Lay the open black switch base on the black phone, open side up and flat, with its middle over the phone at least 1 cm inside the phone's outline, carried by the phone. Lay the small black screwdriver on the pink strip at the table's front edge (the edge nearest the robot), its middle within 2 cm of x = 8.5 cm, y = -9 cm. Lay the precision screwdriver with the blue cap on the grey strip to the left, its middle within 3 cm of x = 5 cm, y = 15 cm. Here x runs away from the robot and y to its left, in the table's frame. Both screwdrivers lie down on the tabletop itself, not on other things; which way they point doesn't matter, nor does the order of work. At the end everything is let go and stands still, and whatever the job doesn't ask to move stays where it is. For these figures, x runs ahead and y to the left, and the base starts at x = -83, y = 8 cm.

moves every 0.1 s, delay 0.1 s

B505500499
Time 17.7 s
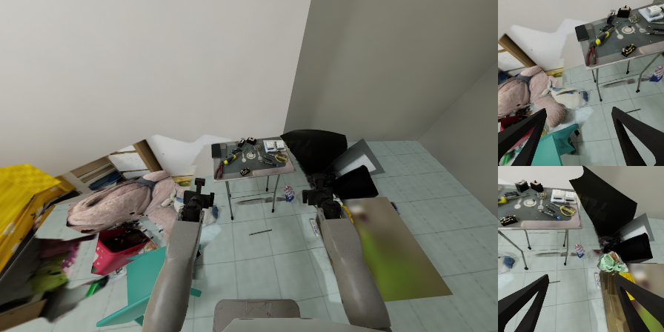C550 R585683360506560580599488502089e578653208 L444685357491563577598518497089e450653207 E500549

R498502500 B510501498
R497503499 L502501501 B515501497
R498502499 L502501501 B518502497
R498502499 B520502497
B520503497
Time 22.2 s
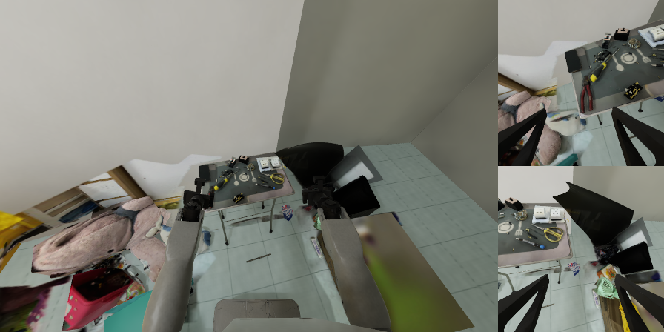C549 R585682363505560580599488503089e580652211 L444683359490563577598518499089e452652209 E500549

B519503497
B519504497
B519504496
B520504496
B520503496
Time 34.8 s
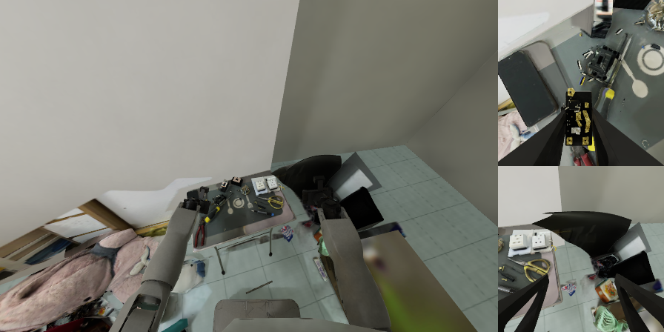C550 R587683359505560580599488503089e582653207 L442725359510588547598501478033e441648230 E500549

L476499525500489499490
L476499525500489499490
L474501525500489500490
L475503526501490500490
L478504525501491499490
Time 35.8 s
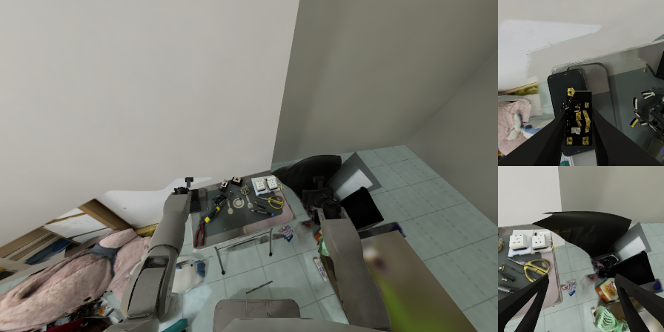C550 R587683359505560580599488503089e582653207 L420730376496587548600501507033e446640253 E500549

L498511506500498500490
L499504507
L501502505
L503505503
L502508501
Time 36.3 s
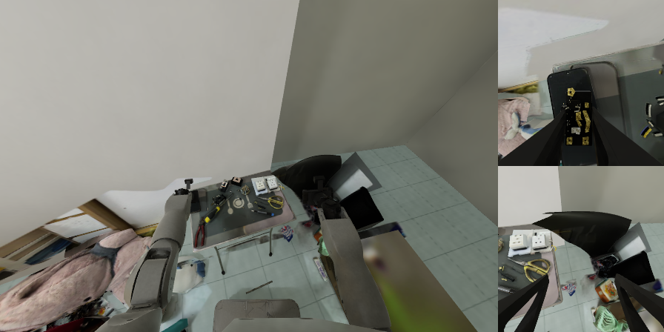C550 R587683359505560580599488503089e582653207 L418734377495588548600501510033e447638258 E500549

L503509500
L503507502
L503504503
L503501503
L503500502
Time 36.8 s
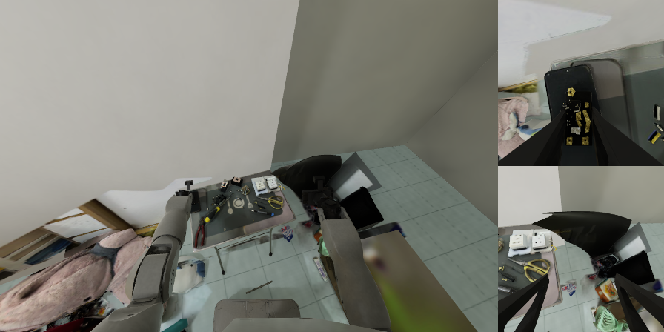C550 R587683359505560580599488503089e582653207 L418738377494588548599500511033e447636260 E500549

L503500501
L503500501
L502500501
hold
hold
hold
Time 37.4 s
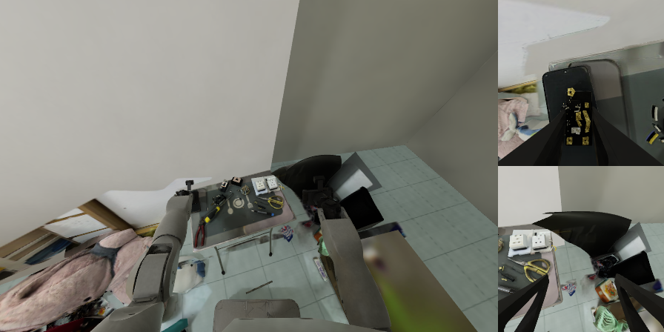C550 R587683359505560580599488503089e582653207 L418738377495588548599500510033e448636260 E500549

R495504500499497500500 L500500500500500500527
R489508500498495499500 L500500500500500500527
R478516500497490498493 L500495500500500500525
R476522499496487497493 L500489500500500500506
R475522500495484497490 L500478500
R477521501495483497494 L499472497
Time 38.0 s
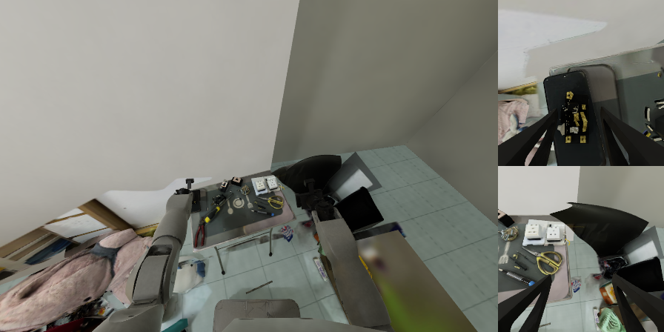C550 R575690358493564576597488519080e586652208 L419734379495587549600500510058e448637259 E500549

R489511503497490497500 L498483495
R493509503497491497495 L497482489499500500517
R487512502497489497495 L497476483499499500517
R484512502497489498500 L498475485500500500510
R487514502496488497495 L498480481500500500512
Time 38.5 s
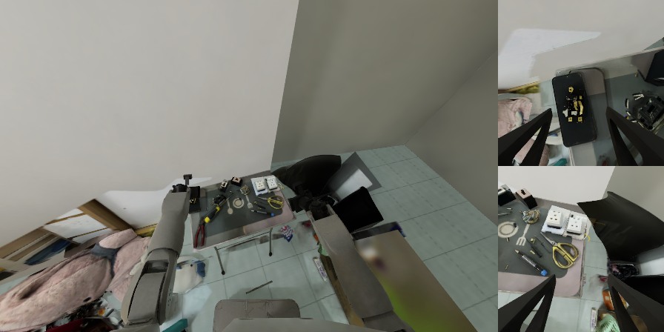C550 R565698357479570568590487541070e595651214 L420721376495587549600500509074e447642248 E500549

R482516502495484497495 L498480477499499500511
R479517503495482496492 L500482480500500500511
R481515505496483496495 L500489484499500500506
R481515505496483496493 L499496491
R481516505495483497500 L499499496
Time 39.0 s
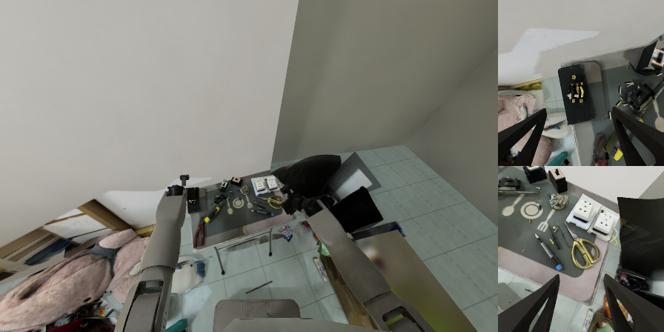C550 R552707356464577553574488566059e602648224 L420713369495587548600501509089e445646238 E500549

R481517505495483497492 L499501498
R481516506496483496495 L499500498
R479516506496483496492 L498500499e493499498
R476517505495483497495 Le493499498
R476519506495483497491 L497500499
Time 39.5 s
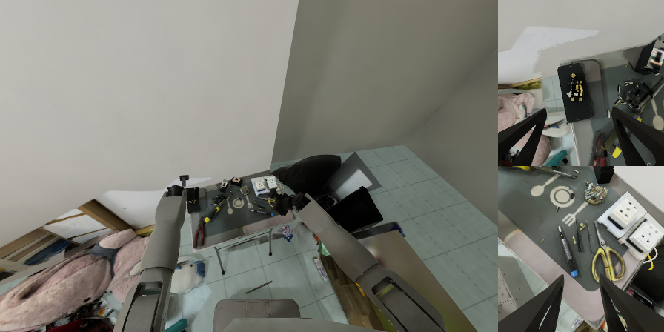C550 R540718354455584532549493587046e603644239 L421713368496587548600500510089e445646237 E500549

R475518507496485498494
R480510506498490499500
R485510505498492499495
R489513502498492499495
R492515502498494498500
